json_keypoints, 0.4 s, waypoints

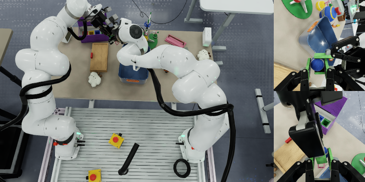R 598 136 183, 52 45 -73, 69 -72 4, 36. L 601 141 181, -32 -68 -66, -52 -46 72, 36. Camera -184 -23 1149, 39 0 -92, 3 -100 2
{"right": {"points": [536.7, 82.2, 270.2, 579.2, 156.6, 181.7, 617.7, 116.4, 184.0]}, "left": {"points": [639.3, 222.0, 260.4, 586.2, 127.9, 200.9, 615.4, 153.9, 160.4]}}

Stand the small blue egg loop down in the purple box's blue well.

{"right": {"points": [536.1, 82.3, 270.1, 573.6, 162.1, 181.4, 622.2, 111.4, 184.3]}, "left": {"points": [639.4, 222.3, 260.0, 586.7, 128.2, 200.4, 615.8, 154.2, 160.1]}}
